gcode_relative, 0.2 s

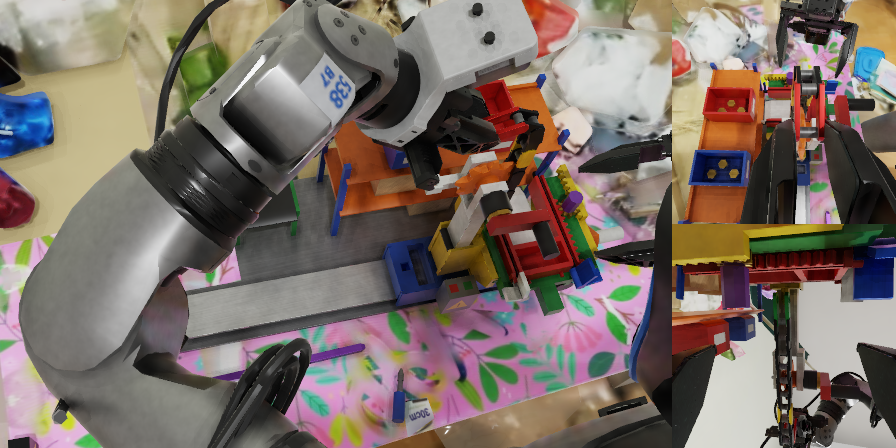R 241 -173 138, 24 90 -36, -97 26 0, 80. L 267 -32 275, -3 -78 -62, -100 4 -1, 16. Camera 20 194 715, 40 -21 -89, -28 -95 10

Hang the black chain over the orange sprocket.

T1 G91 G1 X0.0 Y0.0 Z0.0 A0.0 B0.0 C0.0 S80.6
T2 G91 G1 X0.2 Y1.9 Z0.0 A0.0 B0.0 C0.0 S0.5
